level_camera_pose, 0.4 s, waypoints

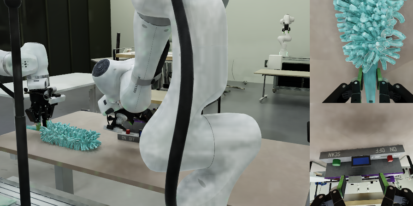R -51 368 1271, 34 71 62, -88 1 47, 75. L -471 416 1383, 3 100 -2, -50 0 -87, 31. Camera 458, 0 22 98, 100 0 0
R487592568534571562412501547075 L382604596503600498450500413031

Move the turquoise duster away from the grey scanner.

R491603575534571562412501547076 L382604596502600498450499413000
